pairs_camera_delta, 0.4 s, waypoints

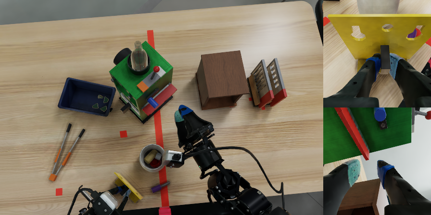R 44 7 689, -49 -84 24, 24 -39 -89, 22. L -94 218 745, 59 -46 66, 72 66 -19, 10. Camera 813, 0 -26 -96

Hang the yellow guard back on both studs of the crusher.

R: position x=+1 y=-19 z=-50 rotation rx=-17.0 ry=-22.1 rz=+2.5 grip=+1 | L: position x=-40 y=-139 z=-70 rotation rx=+1.2 ry=+0.7 rz=+1.5 grip=-10
